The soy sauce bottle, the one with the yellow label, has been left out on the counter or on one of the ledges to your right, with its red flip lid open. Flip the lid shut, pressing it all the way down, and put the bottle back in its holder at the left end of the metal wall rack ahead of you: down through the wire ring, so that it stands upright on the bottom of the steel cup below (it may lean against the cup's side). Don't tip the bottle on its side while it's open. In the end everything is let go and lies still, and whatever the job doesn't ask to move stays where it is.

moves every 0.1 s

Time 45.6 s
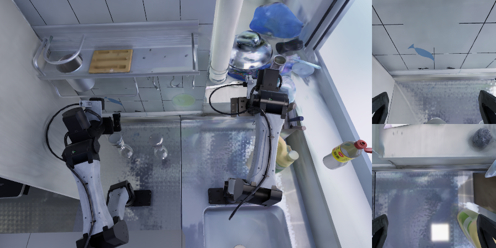C562 R552668352499588548600500502098 L416669348497555583600502502098

R506499496501504499500 L505499491500505500460
R513498492502508498500 L509499483500509500460
R525497484505515495500 L520496471501519499460
R535493478508522493500 L530489461504528499460
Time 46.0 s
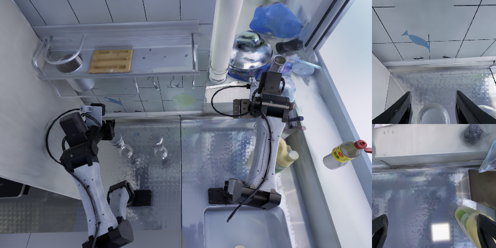C562 R556668349505587549600498494098 L418673341505562579600498495038

R542491473510527491500 L542481467507536499460
R546491471510529490500 L550470479512541501472
R548493471509530490500 L554464490515543501487
R549493470509531491500 L552468495513542500500
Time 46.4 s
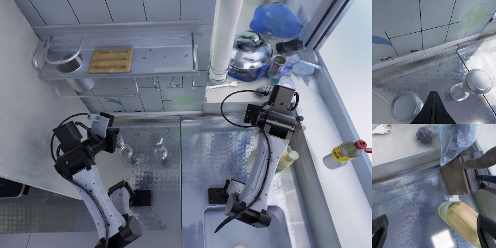C562 R568666342526580554594491468098 L429670332530560574594495466000

R549493470509531491500 L552471498512541500500
R548493469509531491500 L552472497511540499500
R547494468509531491500 L552472495510538498500
R546494467508531491500 L550473494509537497500
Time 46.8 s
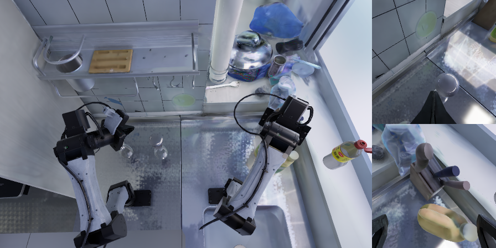C562 R586664332553569549576488436098 L447665331562557554568495427000

R546494467508530491500 L549474493508536497500
R546493467509530491500 L548475493508536496500
R545494466509530491500 L546475493508534496500
R544494466509530492500 L544476493507532495500
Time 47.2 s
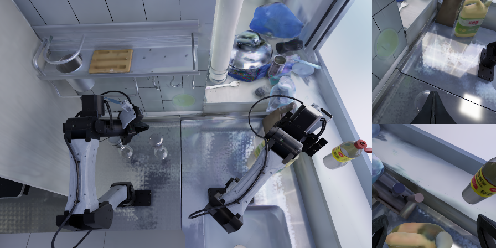C562 R602662323573559536551489414098 L462662331578556527537494407000

R543494465509531492500 L534478494507525495500
R543494465509531492500 L526479494507519495500
R541497467508530492500 L515482495507512495500
R538498468508528493500 L510484496506507496500
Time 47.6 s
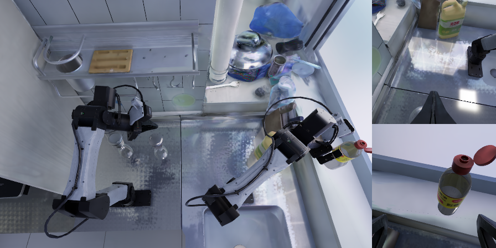C562 R616659314586548517522495403098 L468660330583554514520495402000

R529500474506523495500 L506486497505504496500
R521498478505518496500 L505486497504504496500
R511498486503511497500 L505487498504503496500
R506499490502507498500 L505487498504503496500
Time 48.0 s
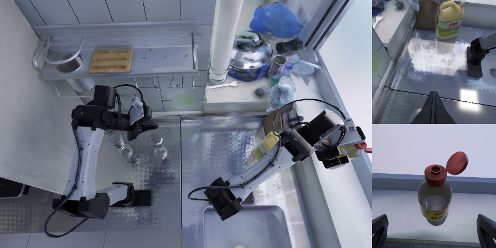C562 R622659310589545505507498400098 L469659330584553514518496402000

R503499494502505499500 L504490499503502497500
R503499495501504499500 L503492499502502498500
R503499496501503499500 L502496500
R502499496501503499500
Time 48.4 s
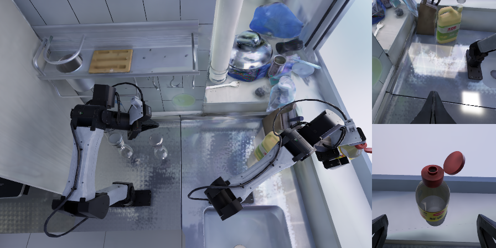C562 R623659309589545504505499400098 L470657329585551514517499401000

R502499497
R501499498
hold
hold
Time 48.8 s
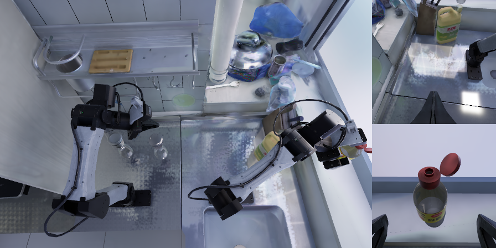C562 R623659308590544503503499400098 L470657329585551513516498401000

hold
hold
R506511501500502496500
R513523502500504492500
R517540502498506489500
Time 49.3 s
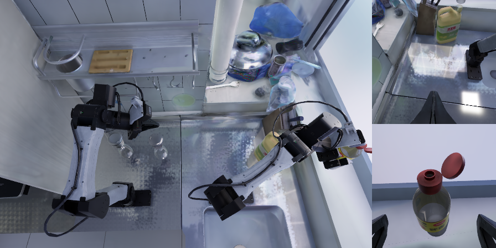C562 R628663309593536501500503400098 L470657329585551513516498401000

R519547501496507488500
R518540499494506491486
R518533498493505495486
R519523498494503498493
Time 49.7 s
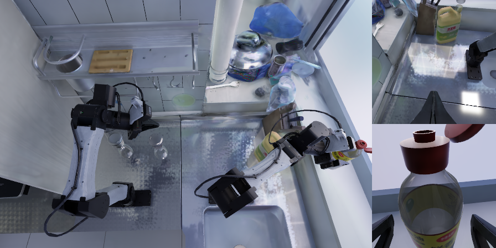C562 R635674310597523494493504400085 L470657329585551513516498401000

R519518497494502499500
R513511498495501500500
R505507500496499501500
R500503501497498501460
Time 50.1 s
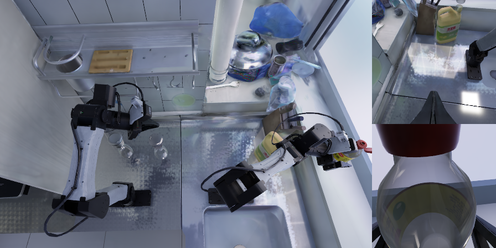C562 R639678309597522491490501400074 L470657329585551513516498401000

R500501501497498501460
R500501502498498501460
R499501502498498501460
R499501502498498501460
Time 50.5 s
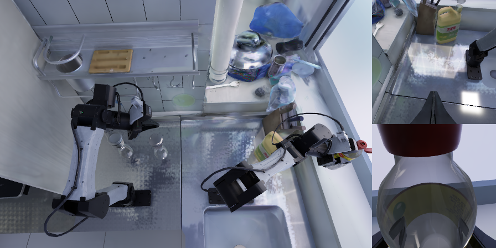C562 R639678309597522491491501400057 L470657329585551513516498401000

R500501502498498501460
R500486502
R499472501
R500446501
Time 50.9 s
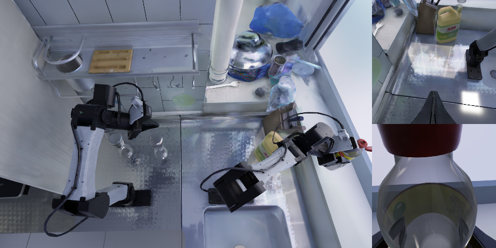C562 R639677309596528491492495400057 L470657329585551513516498401000

R501422501503500496490
R500400503505499492490
R497397504506497491490
R480421513505488493490
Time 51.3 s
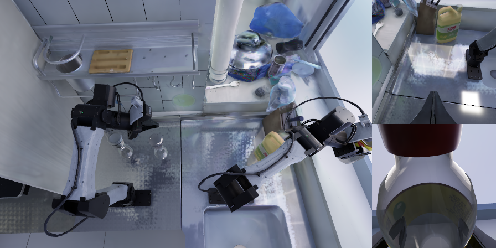C562 R638651309596526493494496400057 L470657329585551513516498401000

R464445523504478495490
R450467529504470497490
R443470535505465495490
R439475537506463495490
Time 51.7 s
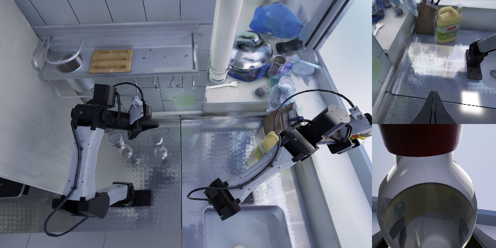C562 R623642315595524519520498402057 L470657329585551513516498401000

R439488538503462497490
R440498540501462500490
R440499541501462500490
R438497540502461500490
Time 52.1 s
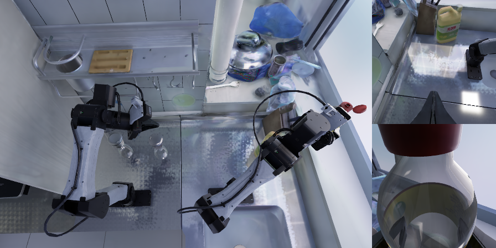C562 R604641324582524553554499416057 L470657329585551513516498401000

R437496538502462500490
R435496537502461500490
R434495536502462499490
R435498533502462500490
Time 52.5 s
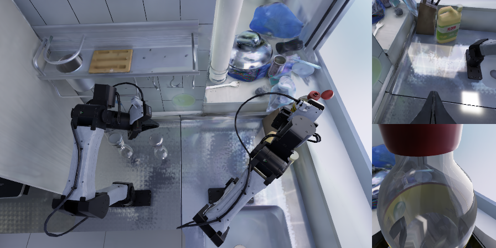C562 R587640333560522577579499439057 L470657329585551513516498401000

R435500529502463500490
R436504521501463501490
R436507517501463501490
R437510510502462500490
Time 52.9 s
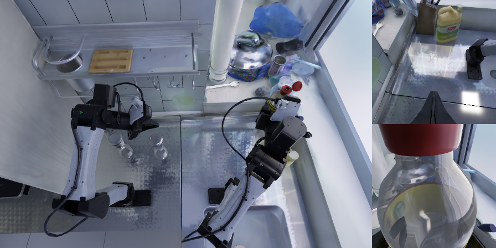C562 R567643341524523594597500475057 L470657329585551513516498401000

R436513505502461500490
R436515500502461500490
R435516497502460500490
R435516495502460500490
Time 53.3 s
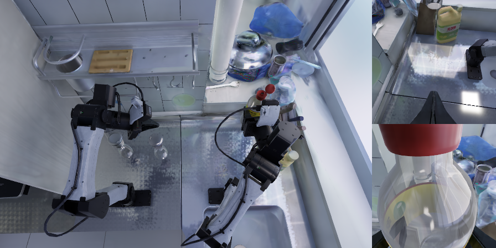C562 R550650342489524596599500512057 L470657329585551513516498401000

R435516493503459500490
R436516491503460501490
R437517489503461501490
R439516488503462501490
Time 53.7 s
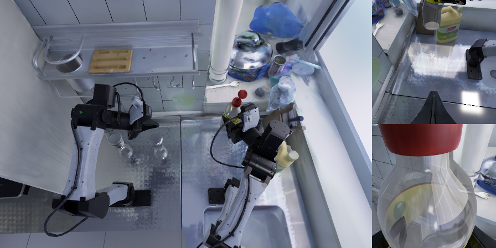C562 R531658340451524584587502550057 L470657329585551513516498401000

R442515488503463500490
R444515489503463500490
R446518490502464501490
R448520491501464502490
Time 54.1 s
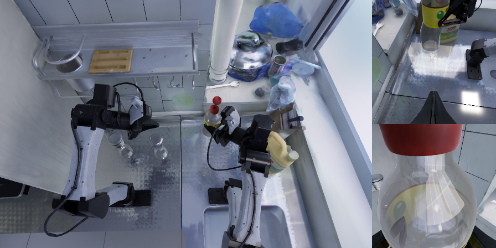C562 R516664337426523563565500576057 L470657329585551513516498401000

R449520489500465502490
R449519488500465502490
R449519487501465502490
R452518487501466502490
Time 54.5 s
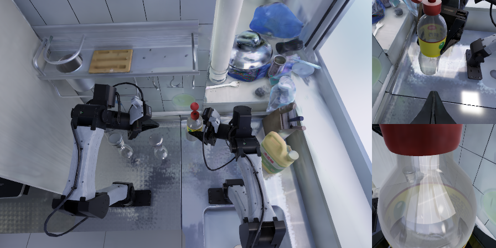C562 R499672336408523531532501595057 L470657329585551513516498401000

R455517487501468502490
R465510488502474502490
R474501490504480503490
R485489492506487504490
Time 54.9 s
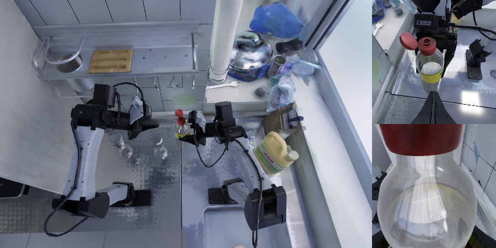C562 R487682333403526503505506600057 L470657329585551513516498401000

R491484494506492504490
R495482496505495504490
R495483496504495504490
R495483496503496504490
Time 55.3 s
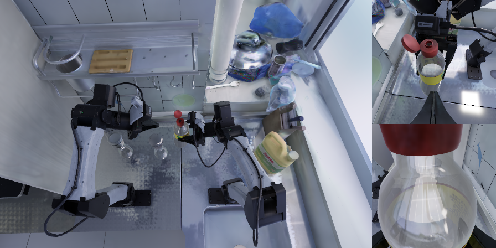C562 R486682333403525501502504600057 L470657329585551513516498401000

R496483496503496503490
R497487497502497503490
R498492498
R499497498
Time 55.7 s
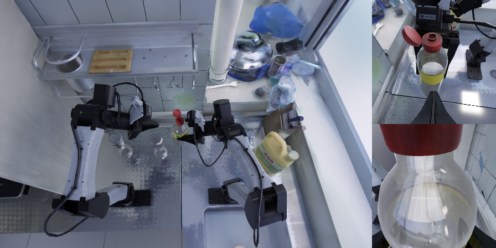C562 R486678332402522499499501600057 L470657329585551513516498401000

hold
hold
hold
L506500507500495499500
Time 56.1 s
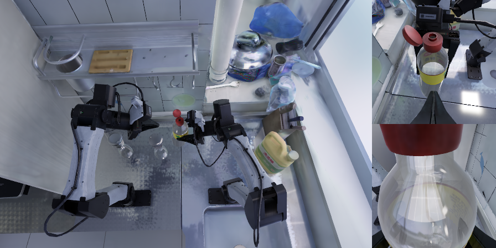C562 R485678332402522498499501600057 L470656330585551514516500401000

L513500515500490500500
L520503520496484500500
L523508523491478500500
L523512519488480501500
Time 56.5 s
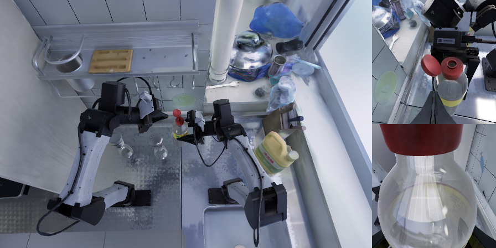C562 R485678332402522498499502600057 L479654337584547525524508403000

L520514514487483502500
L518513512490487502500
L519512512492490502500
L515511509494494501500
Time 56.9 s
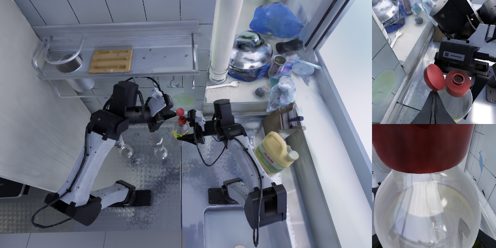C562 R486678332402522499500503600057 L485654339581550530534502406000

L508512509495496501500
L503503507497497500500
L501495503
R501501502 L501488501
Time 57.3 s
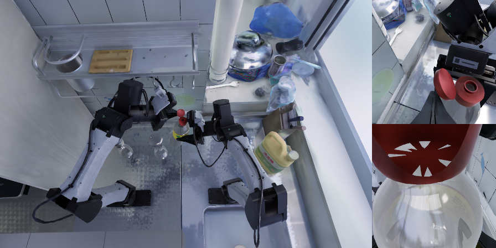C562 R485678332402522498498501600057 L487655341580552530536499407000

R501501502 L501482498
R501502502 L503480495
R501502502 L504481492
R501502502 L505486488
